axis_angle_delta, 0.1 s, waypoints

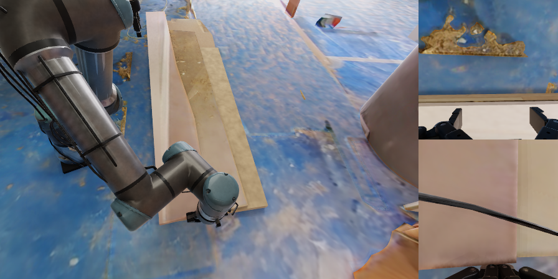R 300 -717 38, 4 12 -99, 95 -32 0, 0. L 450 285 163, 12 -4 -99, 32 95 0, 88. Camera 127 -884 755, 39 49 -78, 86 -50 11

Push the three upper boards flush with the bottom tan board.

right position: 0.5 1.6 -0.4; rotation: 0.98 -0.06 0.19 1.3; gripper: 0.0
left position: 0.0 0.0 0.0; rotation: -0.29 -0.94 -0.18 0.6; gripper: 8.7
